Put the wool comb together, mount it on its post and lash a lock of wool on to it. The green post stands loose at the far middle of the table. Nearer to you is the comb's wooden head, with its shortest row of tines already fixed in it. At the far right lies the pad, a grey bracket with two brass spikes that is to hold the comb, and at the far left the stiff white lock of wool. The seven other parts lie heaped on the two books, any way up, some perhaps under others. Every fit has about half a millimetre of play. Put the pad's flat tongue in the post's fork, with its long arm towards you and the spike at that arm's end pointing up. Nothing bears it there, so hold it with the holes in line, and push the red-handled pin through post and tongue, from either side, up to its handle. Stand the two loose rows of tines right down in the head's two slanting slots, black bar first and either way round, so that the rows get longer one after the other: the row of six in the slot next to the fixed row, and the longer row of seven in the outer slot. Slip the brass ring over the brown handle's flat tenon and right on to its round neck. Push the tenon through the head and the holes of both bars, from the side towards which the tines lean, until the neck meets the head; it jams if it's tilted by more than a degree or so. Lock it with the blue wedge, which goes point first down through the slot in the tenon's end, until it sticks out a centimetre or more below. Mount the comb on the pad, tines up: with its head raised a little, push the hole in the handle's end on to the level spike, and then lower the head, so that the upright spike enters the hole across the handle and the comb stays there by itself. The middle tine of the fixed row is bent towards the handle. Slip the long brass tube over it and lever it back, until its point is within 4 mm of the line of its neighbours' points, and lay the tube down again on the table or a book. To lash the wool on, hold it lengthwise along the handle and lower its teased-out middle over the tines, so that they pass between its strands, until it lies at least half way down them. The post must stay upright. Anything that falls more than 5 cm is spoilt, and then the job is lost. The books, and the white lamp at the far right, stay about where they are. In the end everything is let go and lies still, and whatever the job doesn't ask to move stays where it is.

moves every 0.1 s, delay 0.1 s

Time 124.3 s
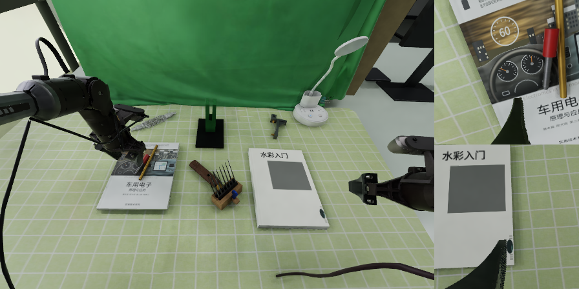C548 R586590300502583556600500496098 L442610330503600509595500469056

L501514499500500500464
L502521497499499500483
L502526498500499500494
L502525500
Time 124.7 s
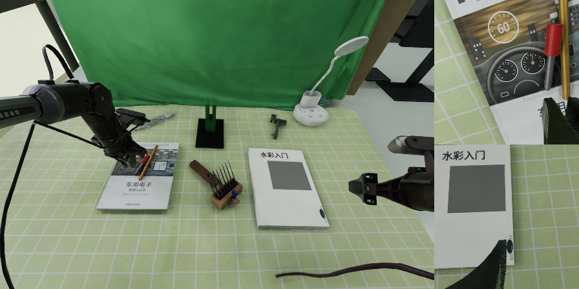C548 R586590300502583556600500496098 L442615329503600507595500469013

L502519501
L502515501
L502513500
L501509500
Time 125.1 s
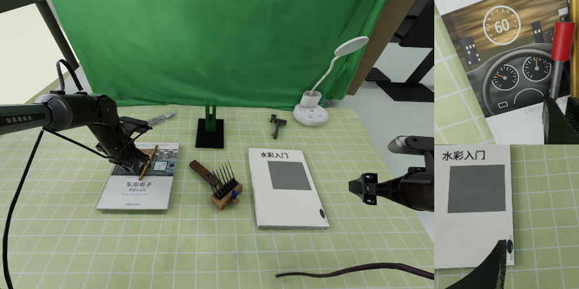C548 R586590300502583556600500496098 L442621329503600508595500470013

L501509501
L501509501
L501510501
L501511501
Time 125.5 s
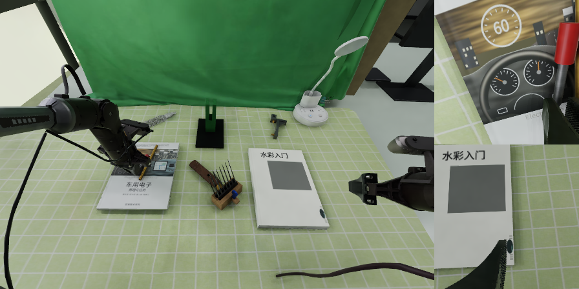C548 R586590300502583556600500496098 L442623329503600508595500470013

L501509501
L501507501
L501506500
L501504500
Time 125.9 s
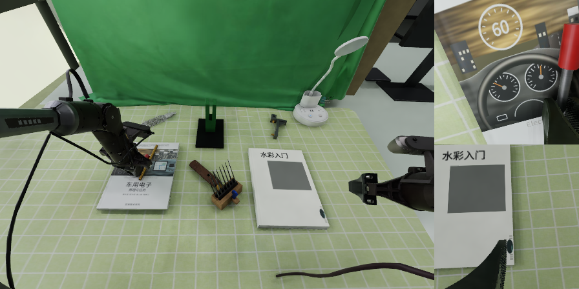C548 R586590300502583556600500496098 L442625329503600508595500470013

L501504500
L501503500
L501503500
L501502500
L501502500
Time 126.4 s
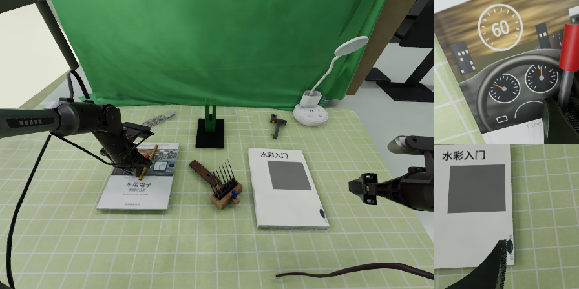C548 R586590300502583556600500496098 L442625329503600508595500470013

hold
hold
hold
hold
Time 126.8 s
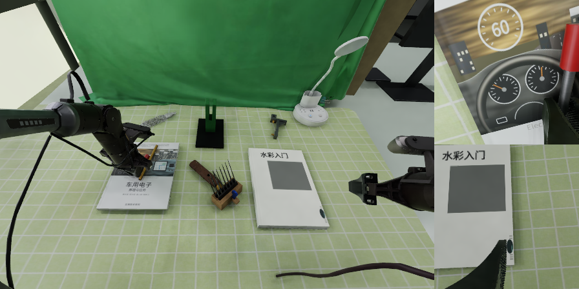C548 R586590300502583556600500496098 L442625329503600508595500470013

L501501500500500500487
L501501500500500500487
L500501499499499500493
L500500499499500500493
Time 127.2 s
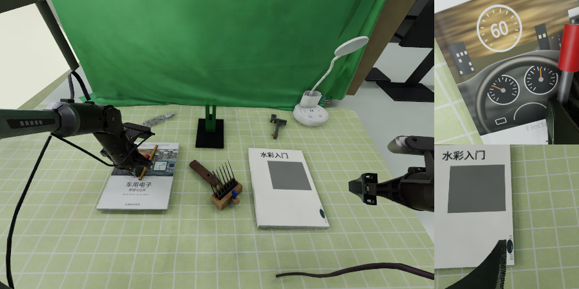C548 R586590300502583556600500496098 L443625329503600509595500470007

L500500499499500500493
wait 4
L500496500
L500492500
L500484500500499500493
L500475500501498500493
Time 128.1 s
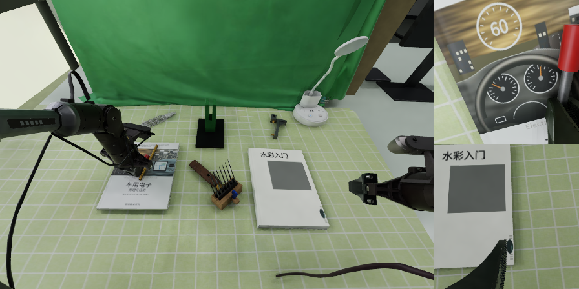C548 R586590300502583556600500496098 L443625328503600507595499470007

L502475500502491499493
L502477499503485499493
L503483498503479499493
L504487496502477500493
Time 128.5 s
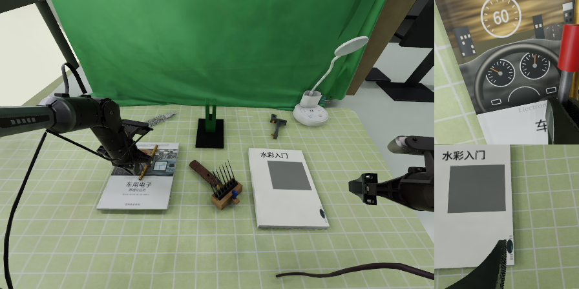C548 R586590300502583556600500496098 L444620327502600507599499483007

L503491494502475500493
L503493492501475500493
L503493492501475499493
L503492493502475499493
